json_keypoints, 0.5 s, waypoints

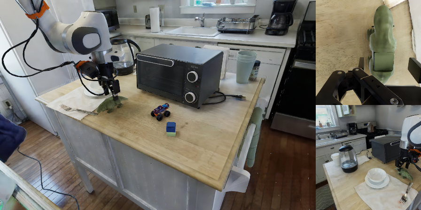R 508 4 58, 0 2 -100, 25 97 2, 71. Camera 26 -559 442, 71 46 -53, 51 -86 -6
{"arm": {"points": [507.7, 2.2, 178.4, 496.6, -39.6, 57.5, 519.0, 48.5, 59.2]}}

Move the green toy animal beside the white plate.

{"arm": {"points": [511.7, -0.1, 157.0, 501.4, -42.4, 36.9, 522.2, 42.7, 37.1]}}
